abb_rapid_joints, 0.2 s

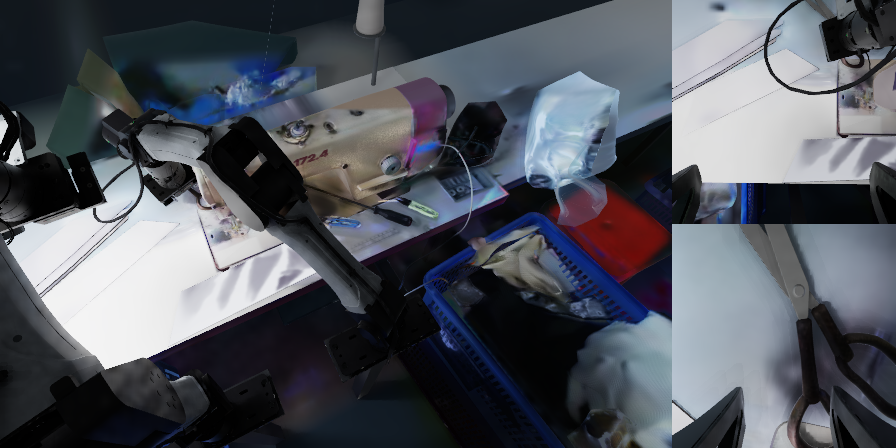R joints 31 140 121 -55 10 11, 477 91 42, 32 -1 -95, 30 -95 11, 51. L joints 13 77 99 -85 6 10, 273 208 312, 46 1 -89, 3 -100 1, 98. Camera -126 2 703, 47 -24 -85, -44 -90 0
T_ROB_R: MoveAbsJ [31.0,140.1,121.4,-55.5,10.2,10.9], vmax, fine, tool0;
T_ROB_R: g_MoveTo 51.1;
T_ROB_L: MoveAbsJ [13.4,77.3,98.6,-84.7,5.7,10.3], vmax, fine, tool0;
T_ROB_L: g_MoveTo 98.2;

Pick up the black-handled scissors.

T_ROB_R: MoveAbsJ [26.4,142.8,127.0,-56.9,0.1,-4.9], vmax, fine, tool0;
T_ROB_R: g_MoveTo 49.7;
